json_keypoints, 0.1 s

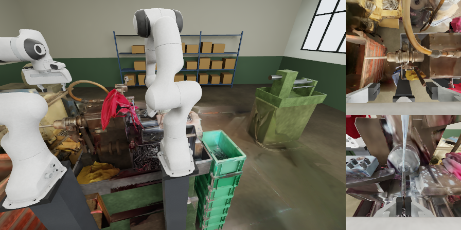R 387 -179 74, -1 71 -71, 100 1 0, 4. L 326 307 320, -1 0 -100, 0 -100 0, 78. Camera -572 -175 570, 86 -19 -47, -22 -98 0
{"right": {"points": [388.2, -264.1, 159.4, 375.3, -179.5, 74.3, 399.5, -179.3, 74.3]}, "left": {"points": [327.1, 307.3, 440.0, 326.2, 258.3, 320.0, 326.5, 356.3, 320.0]}}

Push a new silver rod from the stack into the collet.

{"right": {"points": [388.8, -257.0, 159.1, 378.5, -172.6, 73.8, 398.5, -172.5, 73.8]}}
